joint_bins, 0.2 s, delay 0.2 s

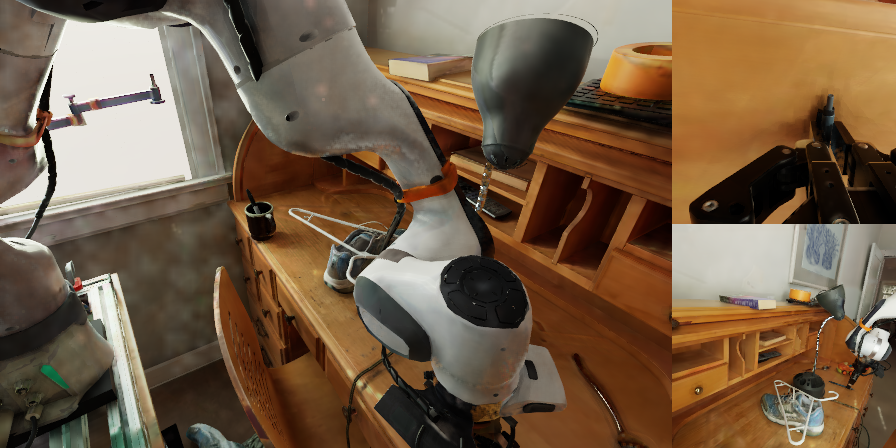R joints -35 39 -6 -115 45 159 -84, 465 -406 16, 26 1 -97, -5 100 0, 8. Camera 152 -532 547, 48 70 -53, 83 -56 0

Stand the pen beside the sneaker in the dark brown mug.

129 124 127 126 126 127 130 1
